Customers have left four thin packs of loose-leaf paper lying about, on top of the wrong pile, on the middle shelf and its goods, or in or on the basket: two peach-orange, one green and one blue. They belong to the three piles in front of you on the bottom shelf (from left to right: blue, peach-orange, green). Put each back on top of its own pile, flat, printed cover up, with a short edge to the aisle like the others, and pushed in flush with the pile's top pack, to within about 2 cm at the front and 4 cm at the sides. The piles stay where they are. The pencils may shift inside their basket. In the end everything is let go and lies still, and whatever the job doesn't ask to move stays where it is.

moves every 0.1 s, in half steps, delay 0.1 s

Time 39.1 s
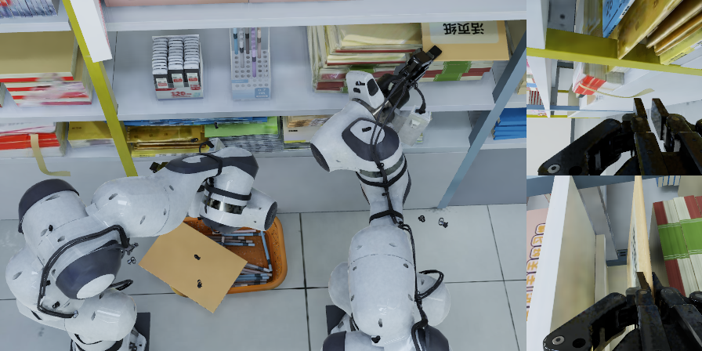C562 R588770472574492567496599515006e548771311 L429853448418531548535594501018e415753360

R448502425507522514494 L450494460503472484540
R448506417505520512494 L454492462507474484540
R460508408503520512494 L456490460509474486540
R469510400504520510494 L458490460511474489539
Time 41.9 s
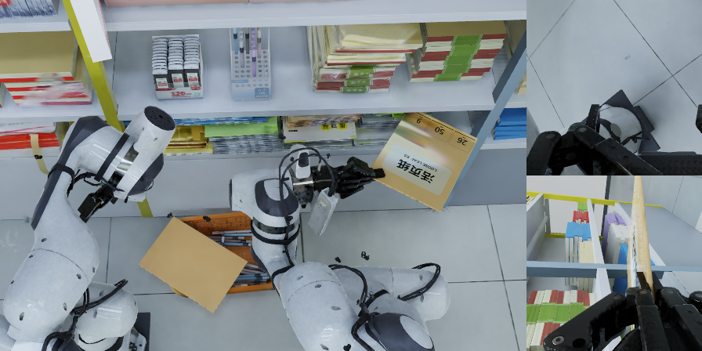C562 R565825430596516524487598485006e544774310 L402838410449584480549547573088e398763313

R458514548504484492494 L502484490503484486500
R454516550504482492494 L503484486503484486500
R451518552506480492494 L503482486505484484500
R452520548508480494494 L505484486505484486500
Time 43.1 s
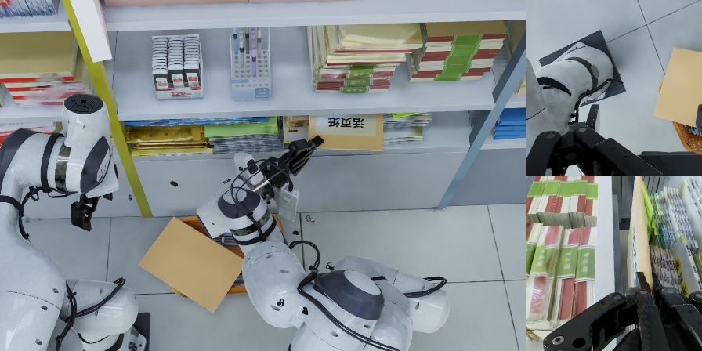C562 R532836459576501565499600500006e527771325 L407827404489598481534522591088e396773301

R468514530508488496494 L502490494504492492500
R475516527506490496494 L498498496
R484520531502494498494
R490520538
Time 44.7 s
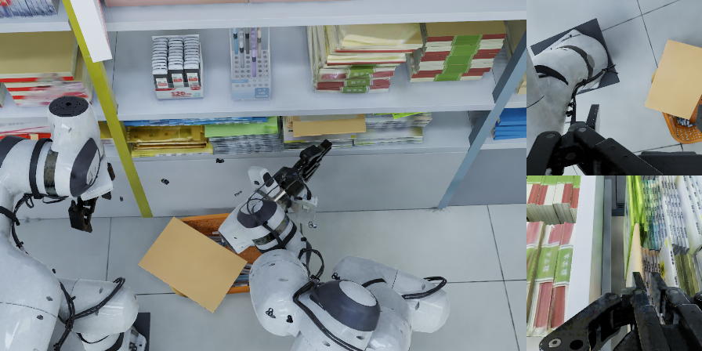C562 R539843460569499572501600501003e526773322 L407826403495598483531518594088e397775298

R503502520
R496500542
R497500560
R497504562
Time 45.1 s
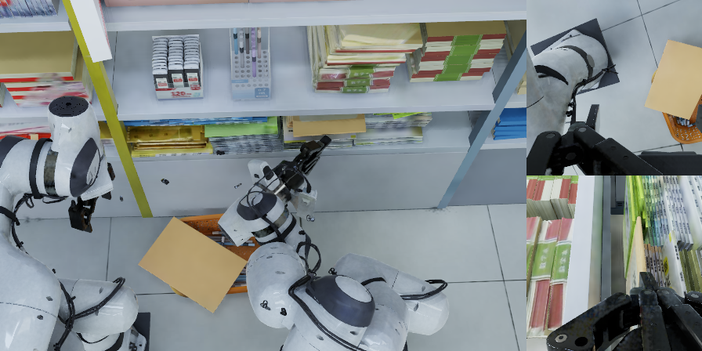C562 R538843465569500572500600500000e523773325 L407826403495598483531518594088e397775298

R500504548
R500504540
R501502528
R501502520
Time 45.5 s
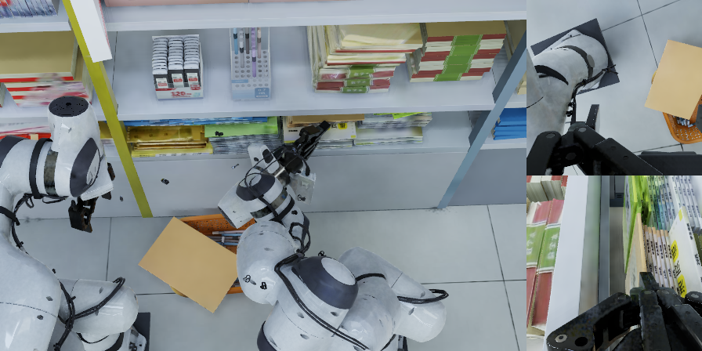C562 R538843475570500572500600500000e517774333 L407826403495598483531518593088e397775298

R502502508
R502504506
R502504506
R502504506
R502504506
R502504506
R502504506
R502504506
R503504470
R505504436
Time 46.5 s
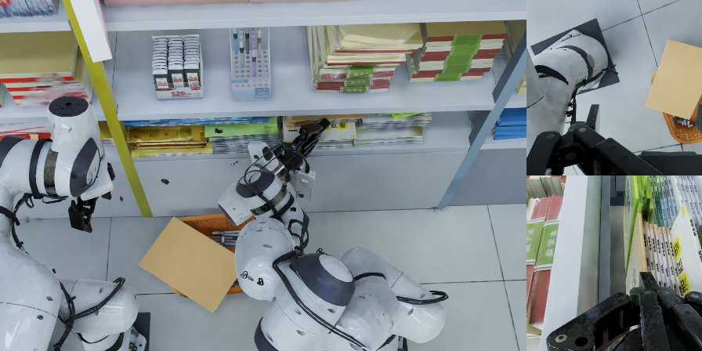C562 R538843476570500572500600500000e516774334 L407826403495598483531518593088e397775298

R482520415491500490540
R458536424479500479540
R443550427471500475540
R438552417467500470535
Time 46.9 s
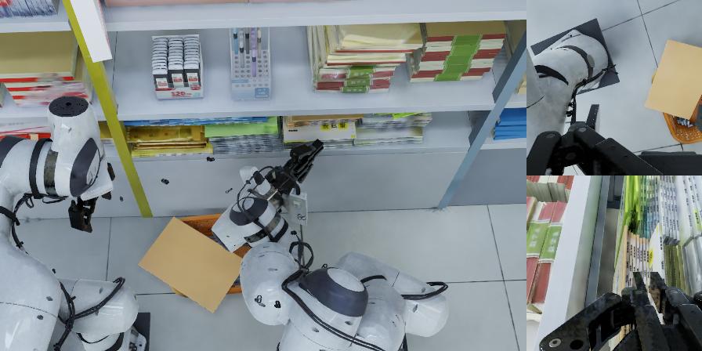C562 R532849461568500573511599490017e523773327 L407826403495598483531518593088e397775298

R435544395470496466526
R435534389472494467517
R441522389472492467507e533496474
R443516389472492467500e535494478
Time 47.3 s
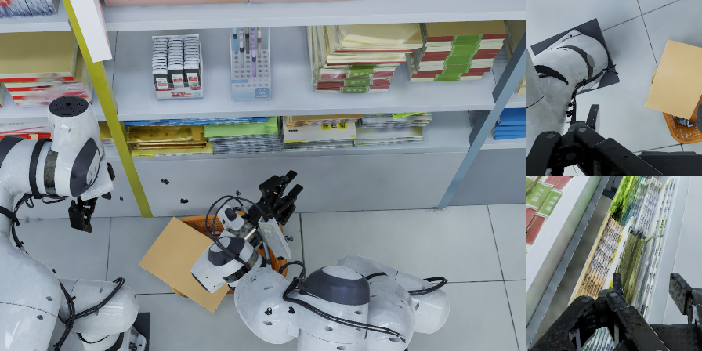C562 R518858440565501576536588469049e528770325 L407826403495598483531518593088e397775298

R446504385472488465500
R450498383470486464500
R454484384468484466500
R456476386468482464500e559462531
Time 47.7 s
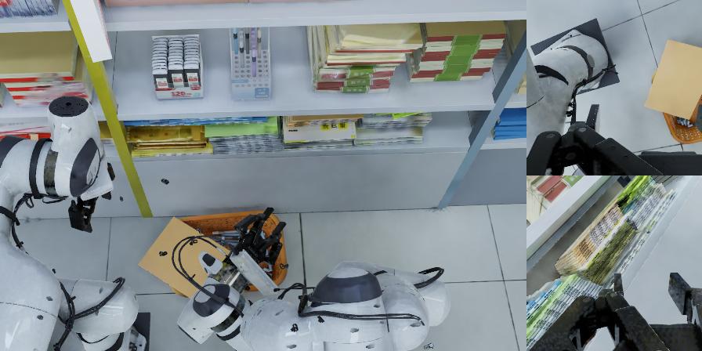C562 R504858413555503584564563456048e539765326 L407826403495598483531518593088e397775298

R459468394464478464500e557456555
R465464404464476464500
R473466435462478464500
R484476467467484470500
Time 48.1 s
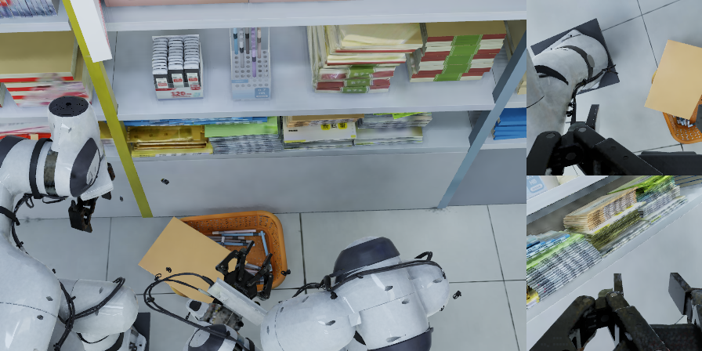C562 R495851392541513590585531457048e546758344 L407826403495598483531518593088e397775298

R491488490475490479500
R488496501471486475500
R482498507466478466500
R483518523462478464500
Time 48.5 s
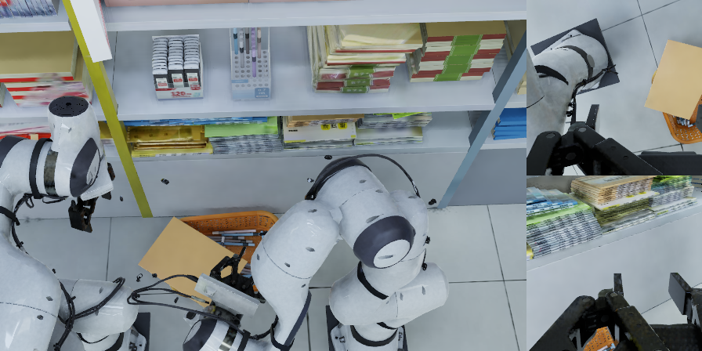C562 R493850391536525590592506461048e542757377 L407826403495598483531518593088e397775298

R482538539462480462500
R476556541466478458500
R470564537470476458500
R472576531476474457500
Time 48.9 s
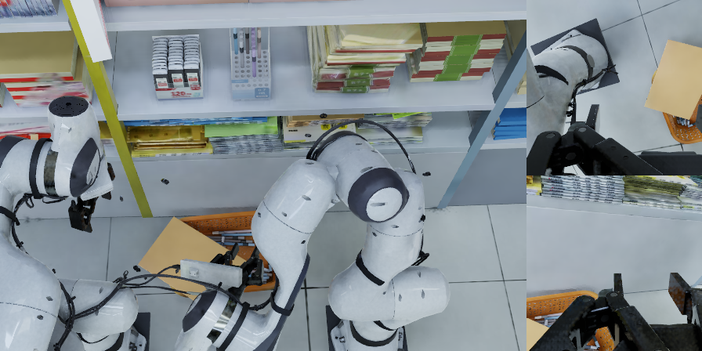C562 R487861399532540586592466482048e540764396 L407826403495598483531518593088e397775298

R475582525480472453500
R479592513488470453500e432524489
R480596503494468454500e416534488
R478606493500466452500
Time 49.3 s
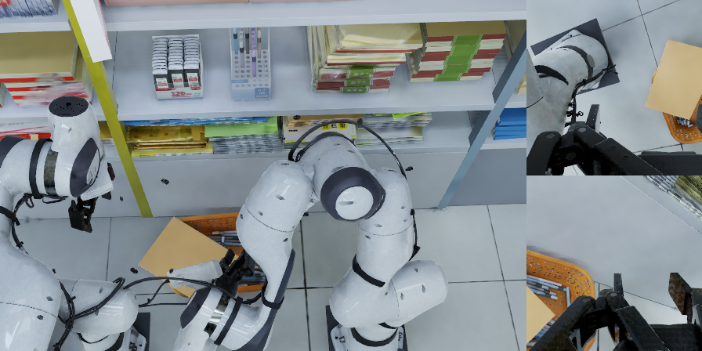C562 R484877403528540587578438503048e531769398 L407826403495598483531518593088e397775298

R479616489504468452500
R479624485512470455500
R477622483516468457500e378620464
R477622477518468461500e389620438
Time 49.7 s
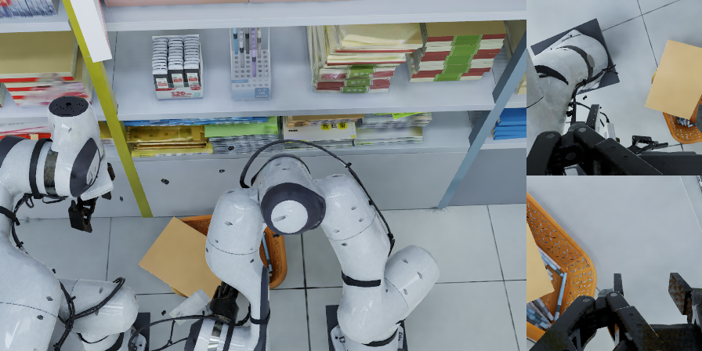C562 R480901400518528594549415516048e507789396 L407826403495598483531518593088e397775298

R479620475518468463500
R485622475520470463500
R487626477522470465500
R487614477519472471500
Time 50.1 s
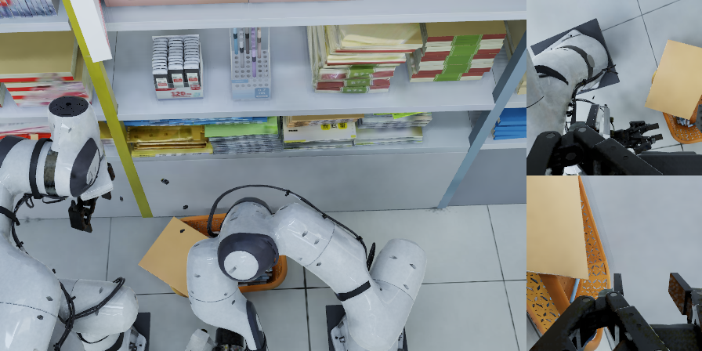C562 R477927395500512599519403512048e489815383 L407826403495598483531518593088e397775298

R485602475519474475500e474604411
R491572484515482481500e488572427
R493556488511486485500
R498526494504494492500
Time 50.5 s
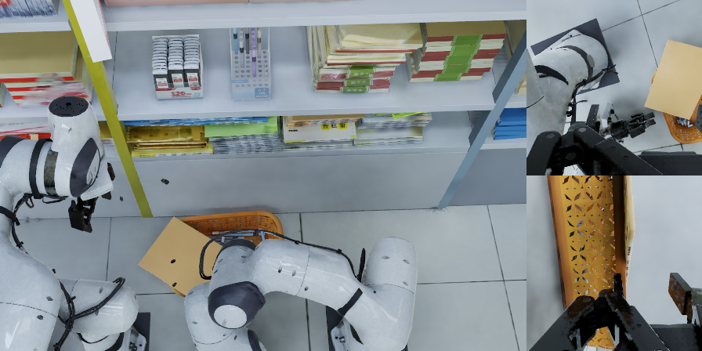C562 R475947390484501599501400502048e483836368 L407826403495598483531518593088e397775298

R500508504
R500498504
hold
hold
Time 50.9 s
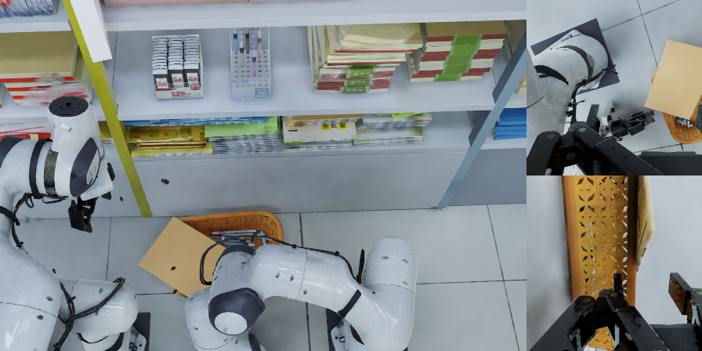C562 R475949390482501598499400500048e483839366 L407826403495598483531518593088e397775298

hold
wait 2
R479502511
R459504520502500502500
R451506524
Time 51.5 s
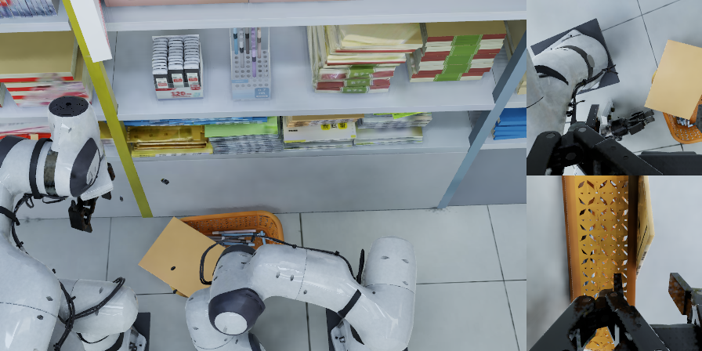C562 R471949392482500598500400500048e484839366 L407826403495598483531518593088e397775298

R459508518
R471504511500500500460
R480502509500500500460e499494486
R488502505500500500460e499494484
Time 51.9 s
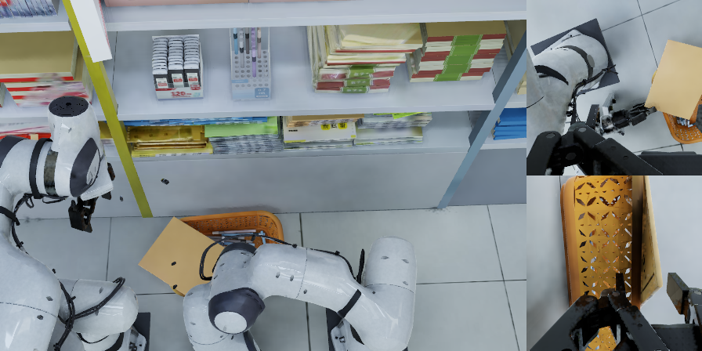C562 R465950395482499598500400499040e484839367 L407826403495598483531518593088e397775298

R492500502500500500466
R498500498500502500476
R500500502500502500485
R502502502500502500494
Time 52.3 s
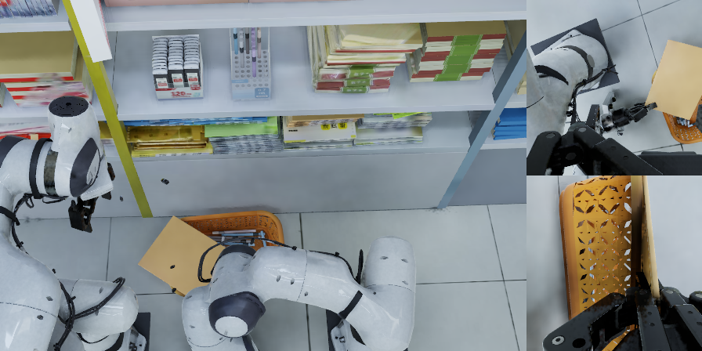C562 R463949395482499598500400499006e483838365 L407826403495598483531518593088e397775298

R502500502500502500494
R502500502500502500494
R502498502
R502492500
R502484500502500502494
R500460496504500506494
R502442494506500508494
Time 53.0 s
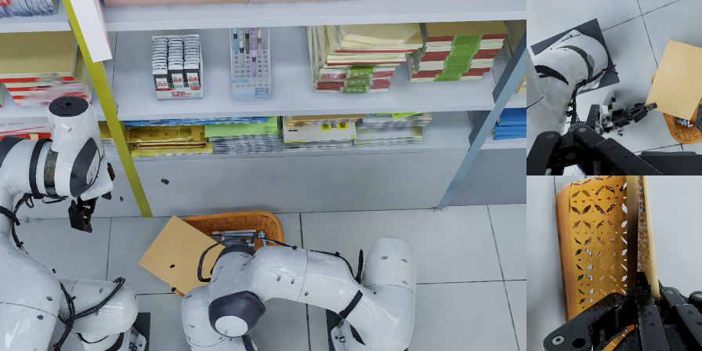C562 R463946395482498598502400498006e483835365 L407826403495598483531518593088e397775298

R503428486e501438486
R505424482e503430486
R503438480
R503454484498502498494
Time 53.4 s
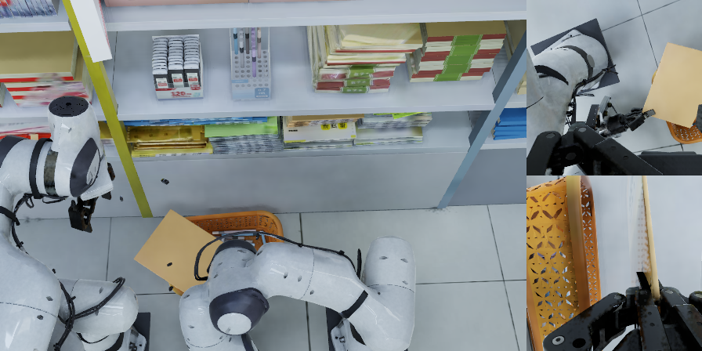C562 R463934392482496598504400497006e484826364 L407826403495598483531518593088e397775298

R504480496
R504490502
R502498502
hold
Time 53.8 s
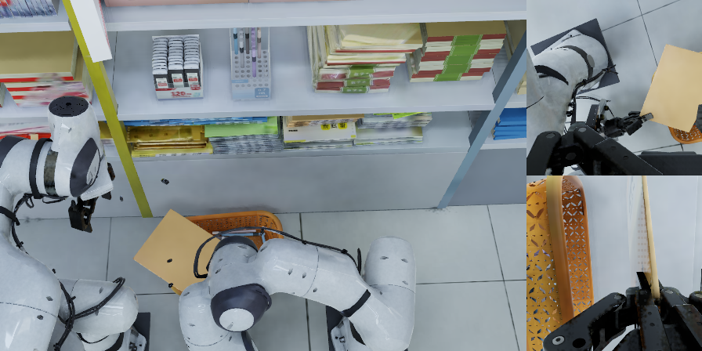C562 R463930391483497598503400498006e484820364 L407826403495598483531518593088e397775298

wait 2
R492490492488504507494
R485482483473506513494
R477468481463510514494
R479466485463510514494
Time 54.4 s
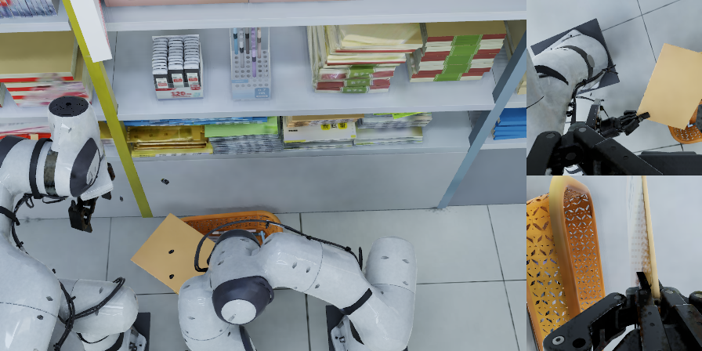C562 R461928388486508599510401510006e486814367 L407826403495598483531518593088e397775298

R479470481463508516494
R475466477463504516494
R471456477463502516494
R469454480463502518494
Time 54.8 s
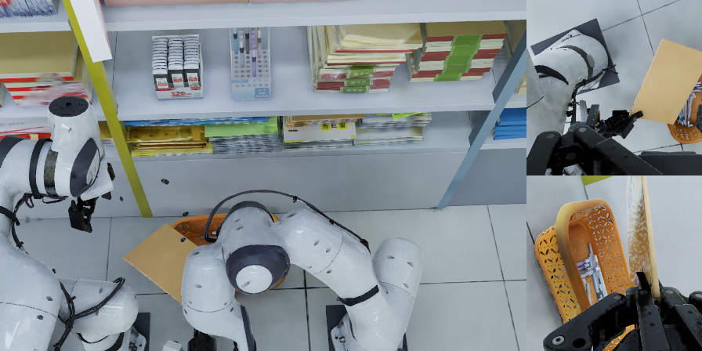C562 R453919383487536592524411539006e495795377 L407826403495598483531518593088e397775298

R469460486463502518494
R471464489463500518494e565424525
R468466496465500518494e569428521
R468466500465498520494
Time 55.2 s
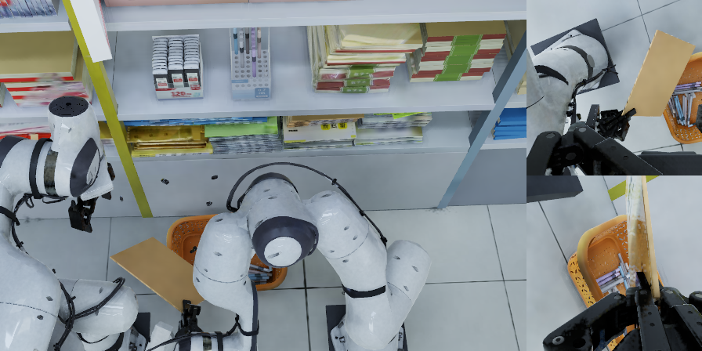C562 R446911380481557580537429560006e508780384 L407826403495598483531518593088e397775298

R468474508463498520494
R465480516463496518494
R465484522463498518494
R465486520465498520494
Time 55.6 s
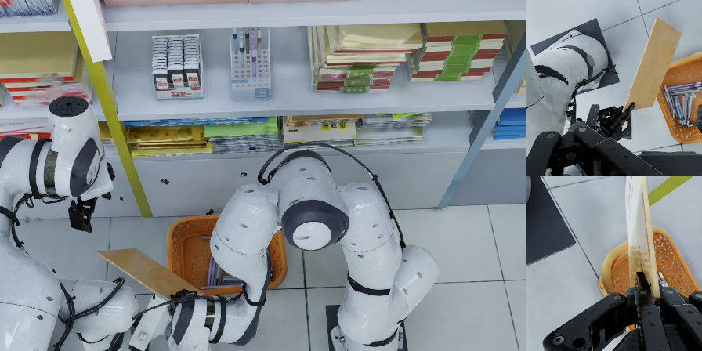C562 R438907383471573562545454576006e521771389 L407826403495598483531518593088e397775298

R471490527465498520494
R475492529463496518494
R478490531463496518494
R480486533465498520494
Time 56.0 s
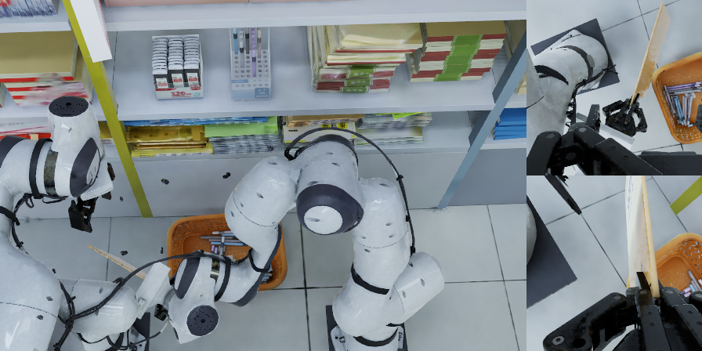C562 R432905389460582540549482585006e530768396 L407826403495598483531518593088e397775298

R486482533465500522494e535500530
R490480532465500522494e534506536
R496474534465500522494
R502468532465502524494
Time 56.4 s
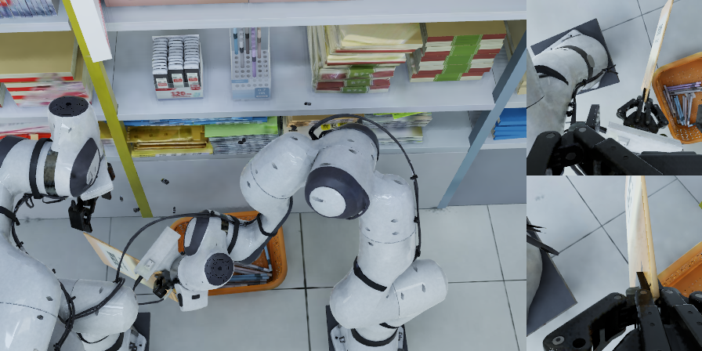C562 R430902396449583522551509586006e538769403 L407826403495598483531518593088e397775298

R513456531467504524494
R521446529469506525494
R531432524469506525494
R541426520469508525494
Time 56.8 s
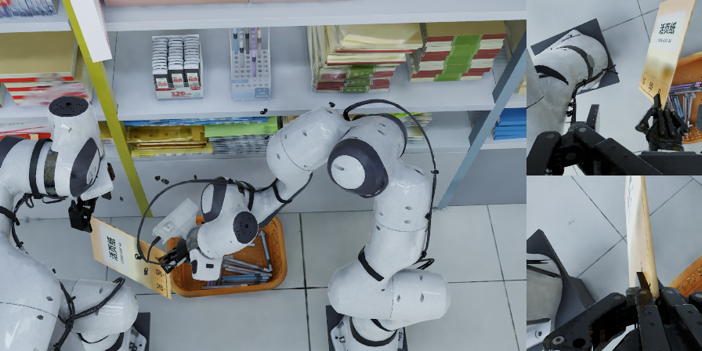C562 R433892403436576505551538578006e553773414 L407826403495598483531518593088e397775298

R549424518471508523494
R549424512475510521494
R548422508477510521494
R550422508479510521495
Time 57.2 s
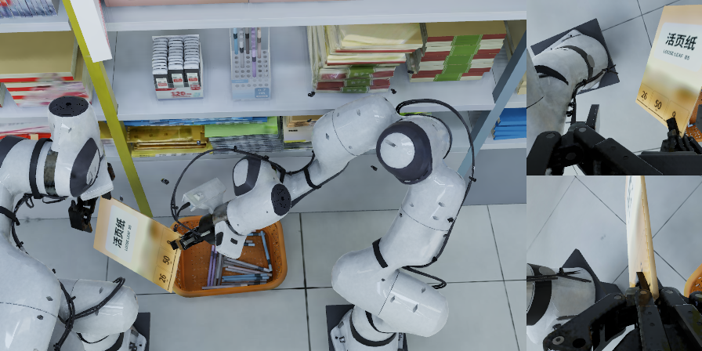C562 R444875407423564495548563562006e580780420 L407826403495598483531518593088e397775298

R554424511479512523494
R554424511479512523494e621550484
R554424511479512523494
R553426515481514523494
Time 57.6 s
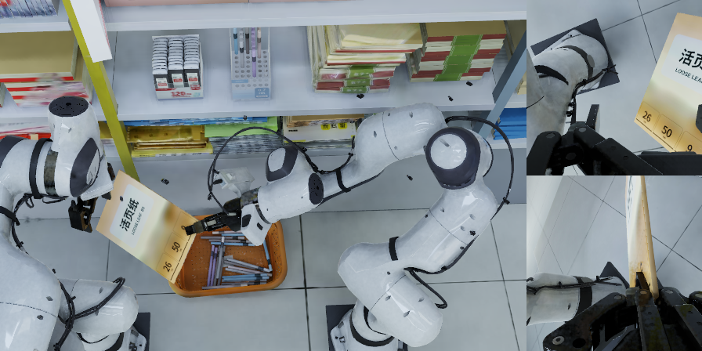C562 R454861410414551494542577548006e601788418 L407826403495598483531518593088e397775298

R551428523483516525494
R549432526483516525494
R550440537481516525494
R552444541481518523494
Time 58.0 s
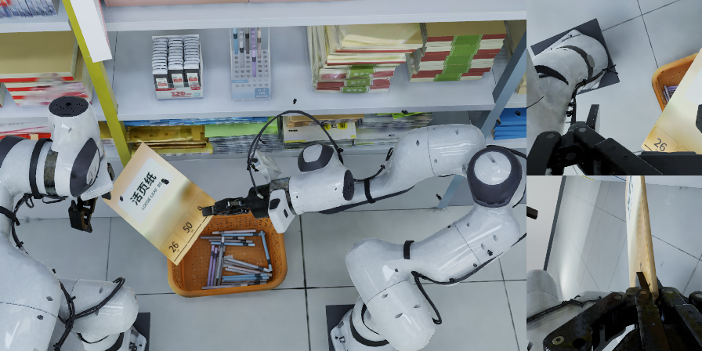C562 R464847417406535499533589531006e621799410 L407826403495598483531518593088e397775298

R550452539483516521494
R550458537485516521494
R548468534485514519494
R548472534487514517494
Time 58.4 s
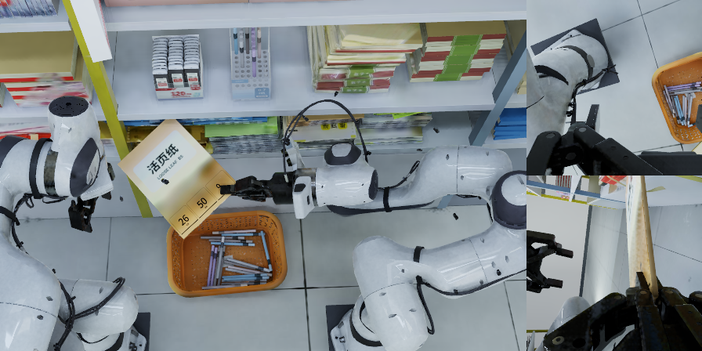C562 R476837427402519510520597513006e634811398 L407826403495598483531518593088e397775298

R550480533487514515494
R552482533487514515495
R551486531489514513494
R549488528493512512494
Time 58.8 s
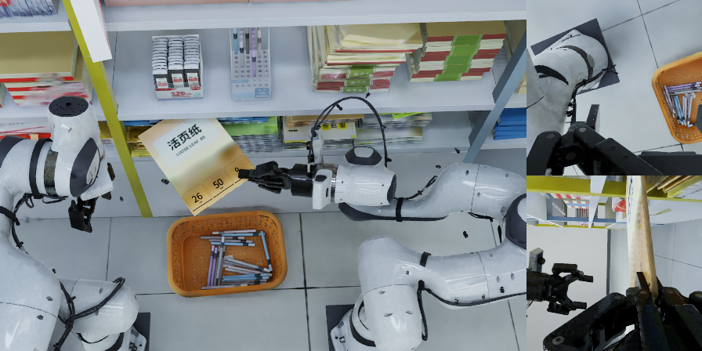C562 R485834435402512518513599503006e640819389 L407826403495598483531518593088e397775298

R551490531494514510494
R552492533494514510494
R564494539496520508494
R572496542496522506494
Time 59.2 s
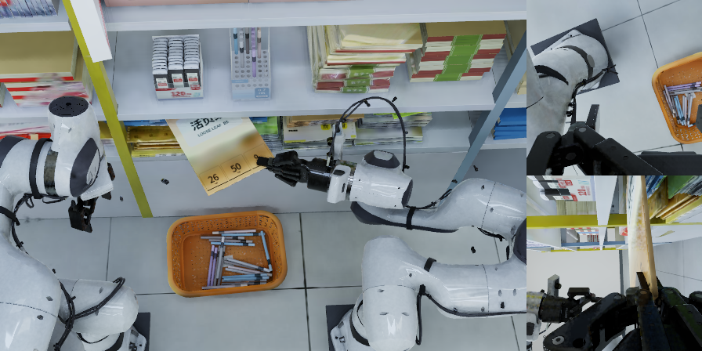C562 R497833443405507529507600497006e644823378 L407826403495598483531518593088e397775298

R580496542496524504494
R578496538498522504494
R576498534500522504495
R579498532500522504494
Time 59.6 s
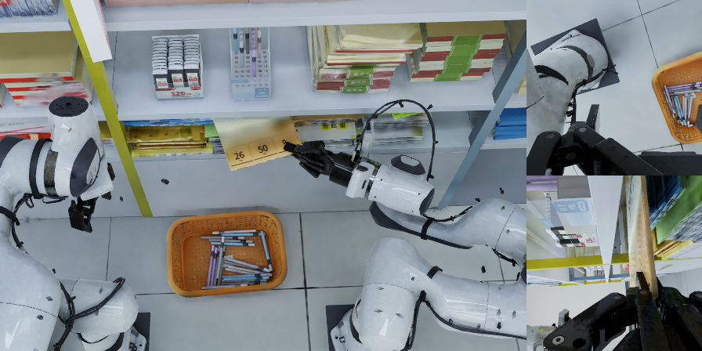C562 R515834454412506548503600493006e646824360 L407826403495598483531518593088e397775298

R581498528502520502494
R579500524504518502494
R569506519506514500494
R561506517506512502494
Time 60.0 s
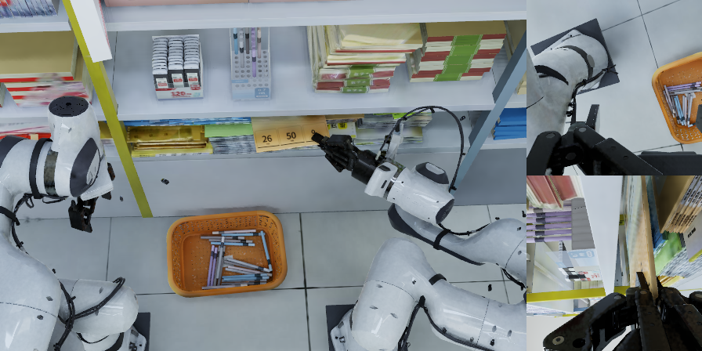C562 R532835460420505560502600495006e645824348 L407826403495598483531518593088e397775298

R551504515506508502494
R549504512508506500494
R546506510508504500495
R544508510508502502494
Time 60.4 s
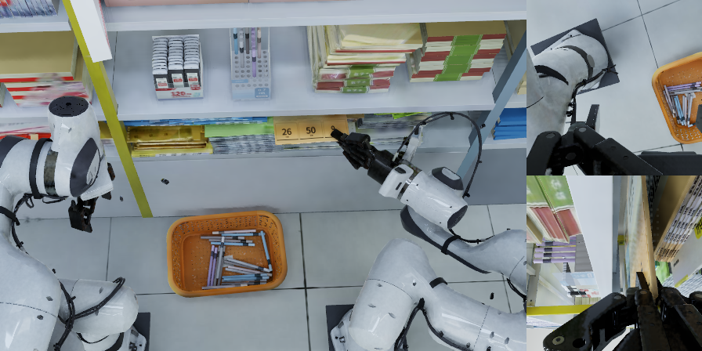C562 R542836463424503565502600498006e644826343 L407826403495598483531518593088e397775298

R538508510508500502494e500504502
R533508512508500502494e502502508
R521512521
R511518529
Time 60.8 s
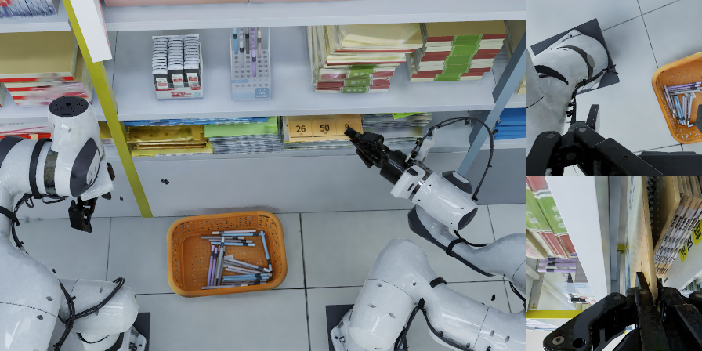C562 R550839466425499566501600502006e644827344 L407826403495598483531518593088e397775298

R500518534498498502494
R492514532
R493506518
R500502504
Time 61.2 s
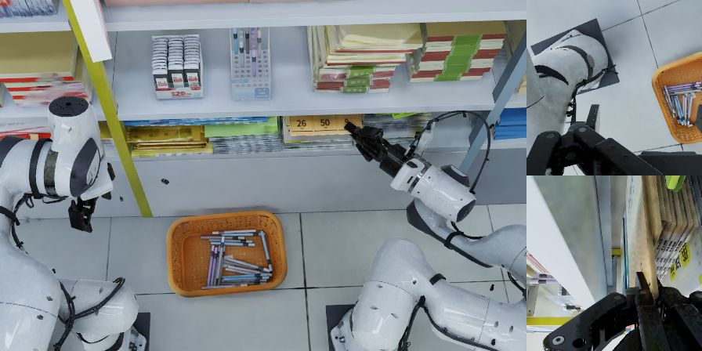C562 R549843473425499566500600501006e646830350 L407826403495598483531518593088e397775298

hold
hold
hold
hold
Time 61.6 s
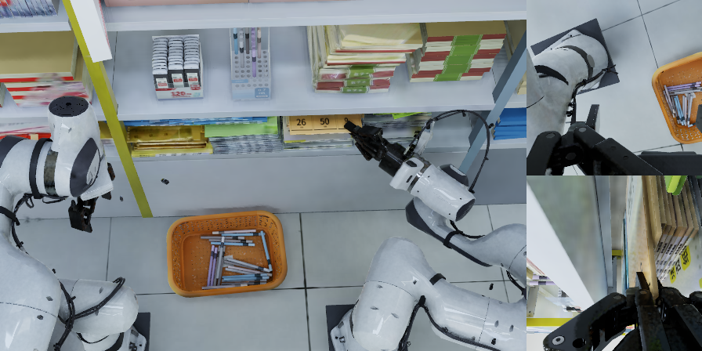C562 R550843473425499566500600501006e646830351 L407826403495598483531518593088e397775298

hold
hold
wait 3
R498500498498500500520
R496500498498500500520
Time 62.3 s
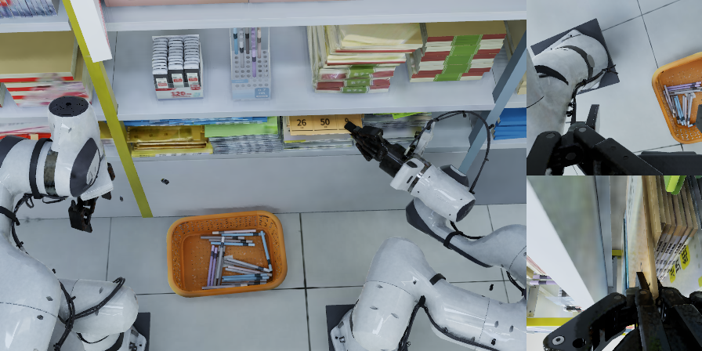C562 R550843473425499566500600501007e646830350 L407826403495598483531518593088e397775298

R475502471498498500519
R458502450498500502509
R449500437
R455492440
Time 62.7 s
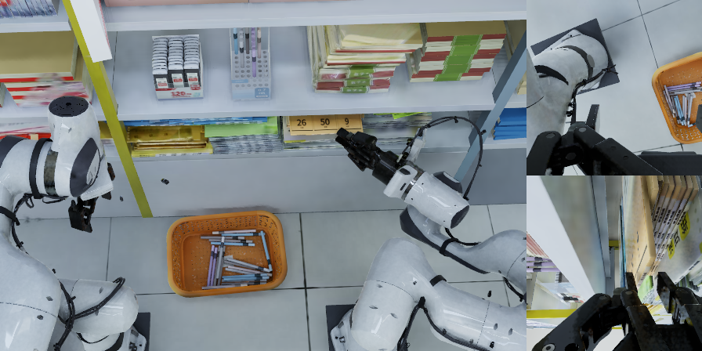C562 R542844464424500565500600499027e645831346 L407826403495598483531518593088e397775298

R474492467500500500474e493506470
R490496494500500500474e500494496
R500498508500498500477
R494498502500498500487
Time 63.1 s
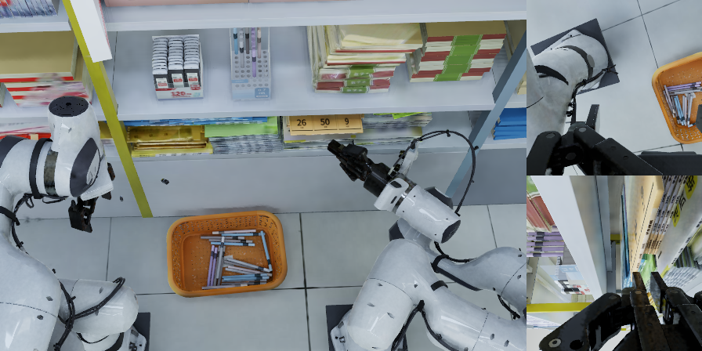C562 R539843459424500565500600499003e644833340 L407826403495598483531518593088e397775298

R499500522
R504500546
R499496562
R491494566
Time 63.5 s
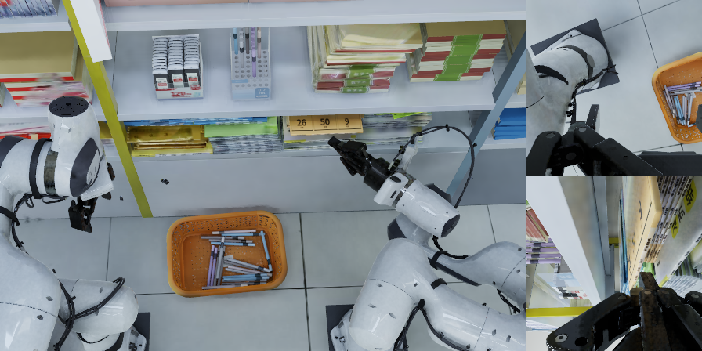C562 R539844466424501565500600499000e645834346 L407826403495598483531518593088e397775298

R495494556
R500492546
R500494532
R499494524
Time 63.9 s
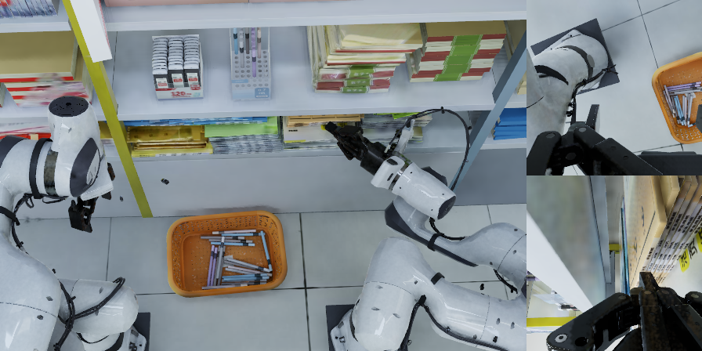C562 R538843474424501565500600499000e646836355 L407826403495598483531518593088e397775298

R497494514
R500494508
R502496506
R502496504
